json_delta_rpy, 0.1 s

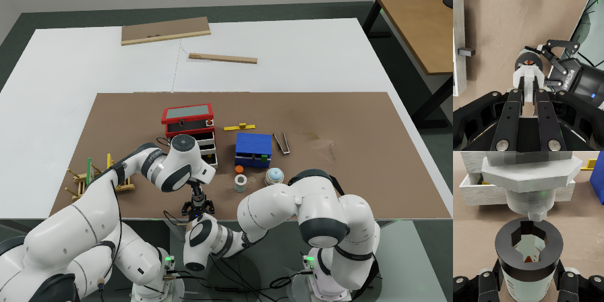R 258 179 43, 89 4 -45, 5 -100 1, 55. L 253 179 167, 0 0 -100, -95 -32 0, 13. Camera -143 49 1130, 51 0 -86, 0 -100 -1

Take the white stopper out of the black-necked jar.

{"right": {"grip": 0.25}, "left": {"position": {"x": 7.2, "y": -12.3, "z": 1.1}, "rotation": {"roll": 0.2, "pitch": 0.2, "yaw": 0.0}, "grip": 0.00}}
